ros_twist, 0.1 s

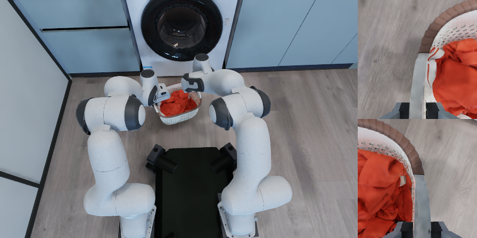R 676 -98 239, -1 2 -100, 37 -93 -2, 14. L 579 172 237, -2 0 -100, 34 -94 -1, 15. Camera -114 19 1321, 48 1 -88, -3 -100 -2

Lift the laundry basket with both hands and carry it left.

right_twist: {linear: {x: 0.000, y: -0.002, z: -0.090}, angular: {x: 0.03, y: 0.00, z: 0.01}}
right_gripper: {position: 0.008}
left_twist: {linear: {x: -0.001, y: -0.003, z: -0.092}, angular: {x: 0.00, y: 0.00, z: 0.00}}
left_gripper: {position: 0.008}
